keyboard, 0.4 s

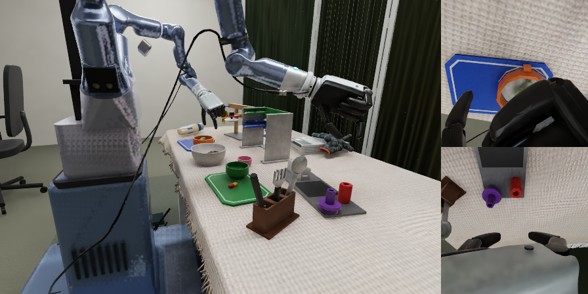R 287 123 510, 7 87 -49, 99 0 15, 38, tips -11 68 132, -10 128 139, -16 85 83, -34 84 78, -53 89 76. L -44 197 1028, -16 98 -9, 53 0 -85, 93, tips 20 41 128, 21 149 136, 23 85 77, 39 86 69, 57 92 62. Camera 286, 0 28 96, 100 0 0

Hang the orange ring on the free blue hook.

R> z5 L> a12 f10 s17 k1 e3 j1 z11 thumb 0 -3 -1 index -1 3 0
